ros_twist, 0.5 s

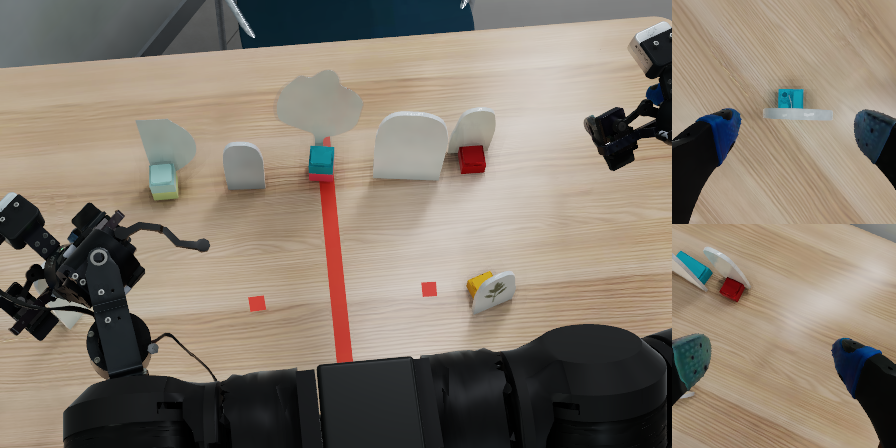R 392 -342 223, 63 26 -74, 39 -92 0, 76. L 304 309 138, 39 46 -80, 75 -66 -1, 76. Camera -154 39 1120, 44 -5 -90, -11 -99 0

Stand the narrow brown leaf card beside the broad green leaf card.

right_twist: {linear: {x: 0.000, y: 0.000, z: 0.000}, angular: {x: 0.00, y: 0.00, z: 0.00}}
right_gripper: {position: 0.077}
left_twist: {linear: {x: 0.009, y: 0.010, z: -0.024}, angular: {x: 0.00, y: 0.00, z: 0.00}}
left_gripper: {position: 0.055}
